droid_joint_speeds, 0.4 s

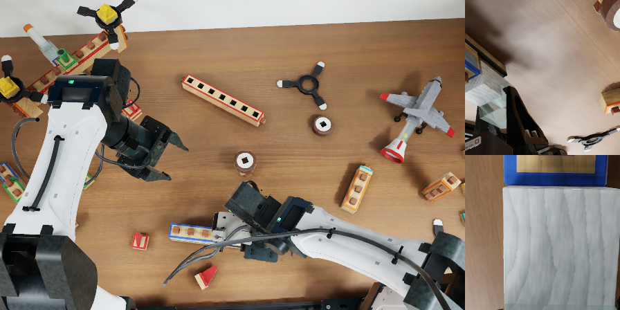R joints 52 88 46 -35 -6 -28, 164 -12 58, 4 24 -97, 99 -16 0, 32. L joints -6 98 87 -83 32 -55, 290 131 209, -12 -53 -84, 80 -55 23, 55. Camera 30 27 893, 36 -1 -93, -5 -100 -1

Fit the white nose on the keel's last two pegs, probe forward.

[0.01, 0.03, 0.00, 0.03, 0.02, 0.01, 1.00, 0.00, 0.00, 0.00, 0.00, 0.00, 0.00, 0.42]
